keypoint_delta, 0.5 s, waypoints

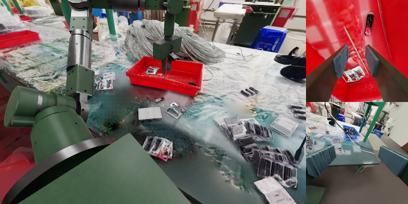R 446 77 -297, 72 37 59, 69 -29 -66, 86. L 70 334 635, 0 100 0, -70 0 -71, 32. Base. Head 49 41. Camera 399, 0 66 75, 100 0 0

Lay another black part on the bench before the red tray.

R500500500 L567502455480501526517501481 B500500502
